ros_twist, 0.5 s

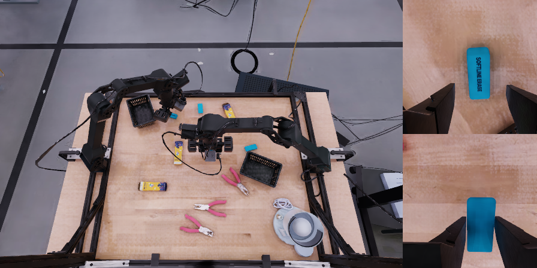R 58 -17 60, 0 -4 -100, 1 100 -4, 23. L 258 172 41, -1 3 -100, -93 37 2, 45. Camera -303 11 1034, 41 1 -91, 1 -100 -1

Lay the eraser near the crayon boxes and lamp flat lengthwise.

right_twist: {linear: {x: -0.004, y: 0.050, z: -0.074}, angular: {x: 0.00, y: 0.00, z: 0.00}}
right_gripper: {position: 0.000}
left_twist: {linear: {x: -0.005, y: -0.009, z: -0.048}, angular: {x: 0.00, y: 0.00, z: 0.07}}
left_gripper: {position: 0.042}
